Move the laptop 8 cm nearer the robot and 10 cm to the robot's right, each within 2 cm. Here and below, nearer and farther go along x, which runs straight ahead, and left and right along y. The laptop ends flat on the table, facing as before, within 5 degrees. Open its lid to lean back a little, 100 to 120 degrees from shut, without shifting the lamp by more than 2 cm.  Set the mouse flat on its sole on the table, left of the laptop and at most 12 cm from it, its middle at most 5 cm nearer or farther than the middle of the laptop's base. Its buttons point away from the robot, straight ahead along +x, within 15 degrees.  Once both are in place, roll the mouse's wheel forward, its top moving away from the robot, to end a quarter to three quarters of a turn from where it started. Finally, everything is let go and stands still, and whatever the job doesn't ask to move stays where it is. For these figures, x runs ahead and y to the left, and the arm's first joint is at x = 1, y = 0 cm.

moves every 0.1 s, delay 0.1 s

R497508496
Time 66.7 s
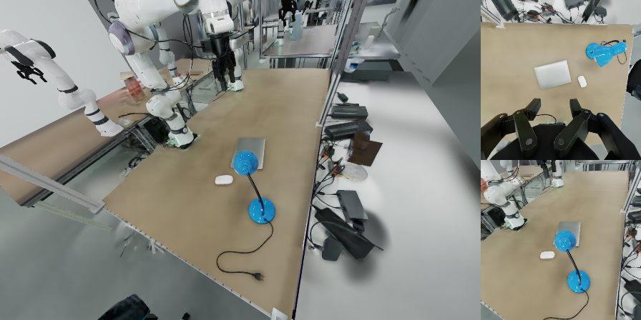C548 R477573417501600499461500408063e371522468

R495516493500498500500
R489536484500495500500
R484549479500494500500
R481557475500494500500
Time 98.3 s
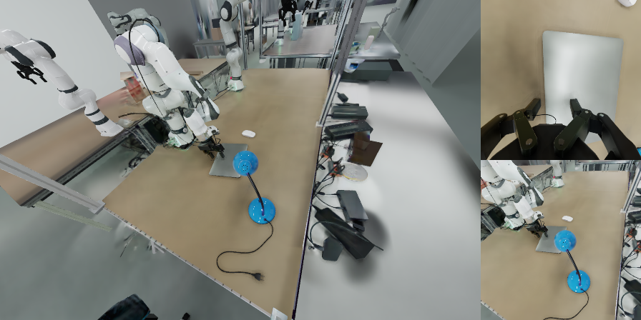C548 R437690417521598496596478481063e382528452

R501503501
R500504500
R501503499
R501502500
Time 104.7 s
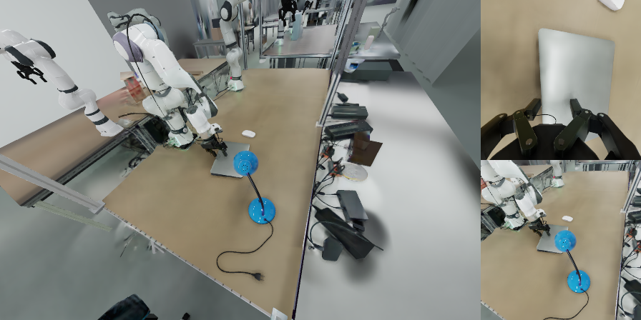C548 R443684417521598496596478481063e380526458

R507485498
R507487498
R506492498
R505495498
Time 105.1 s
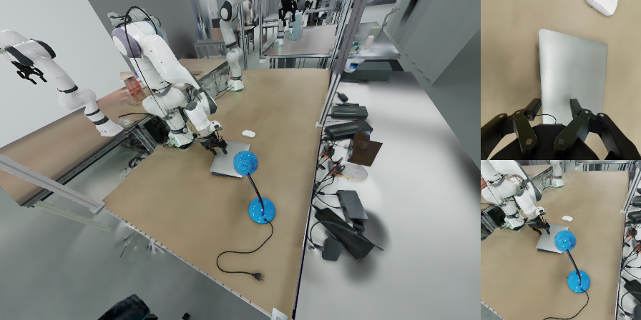C548 R444680416521598496596478481063e378524463

R505498498
R505498498
R505498498
R505498498
R505498498
R505498498
R498499499
R492500500
R493504501
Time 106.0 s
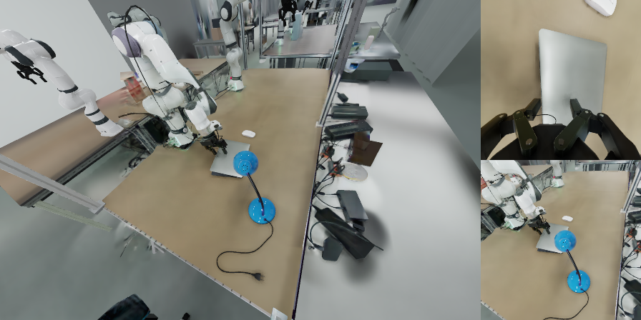C548 R443680416522598496596478481063e378524463

R499507501
R505510500
R504511498
R505507497
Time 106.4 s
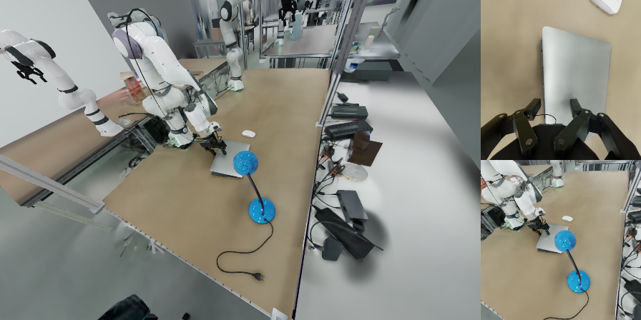C548 R443684417522598495596478481063e379525460

R506503497
R507500498
R506500499
R504500498
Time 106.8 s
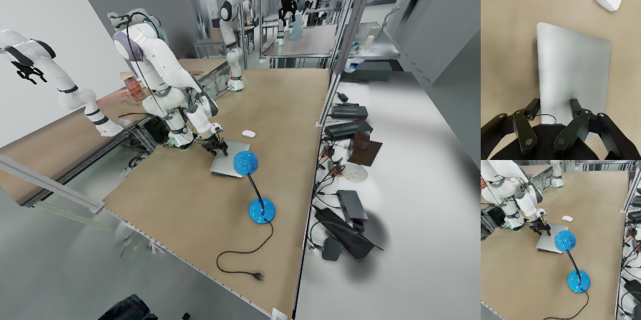C548 R445684416522598495596478481063e381526457

R504500499
R504497499
R505495499
R506491498
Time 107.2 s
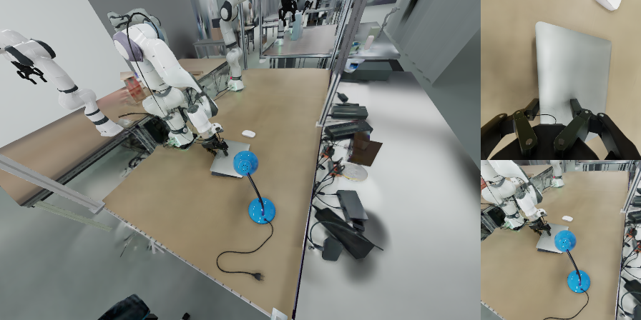C548 R445684416521598496596478481063e380526458

R507488498
R509486498
R510485498
R511483497
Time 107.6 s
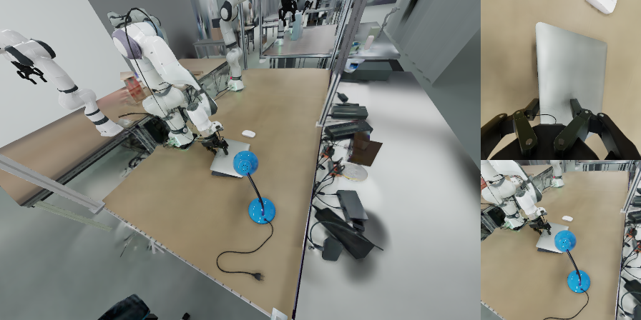C548 R446680416521598496596478481063e378524462

R511480497
R514476497
R515474497
R519471496
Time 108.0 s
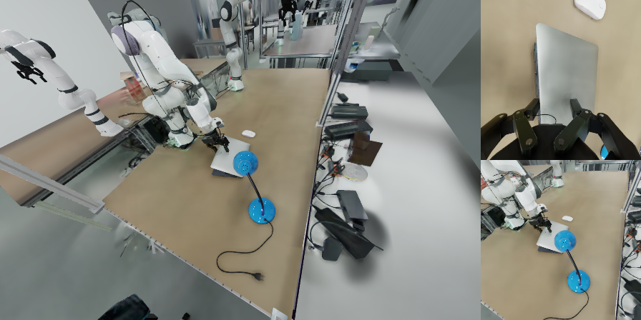C548 R450672415521598495596478481063e375523469

R521469496
R526468495
R528468494
R533470493
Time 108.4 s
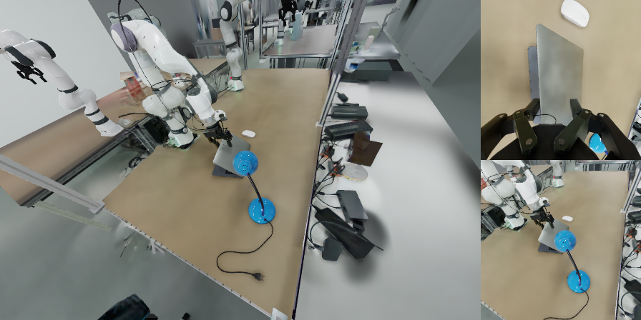C548 R458660413521598495596478481063e372522474

R536470493
R542472492
R544476491
R546481490
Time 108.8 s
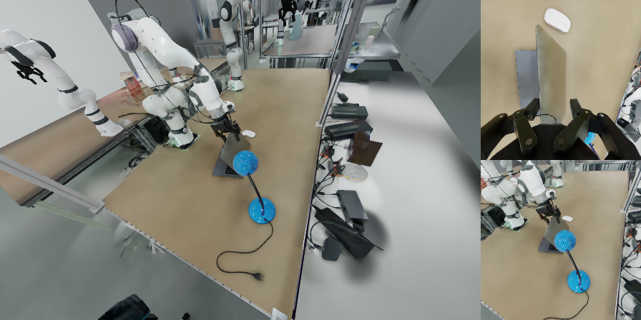C548 R474648410522597495596478481063e374523470

R547484489
R546490489
R545494489
R545499490
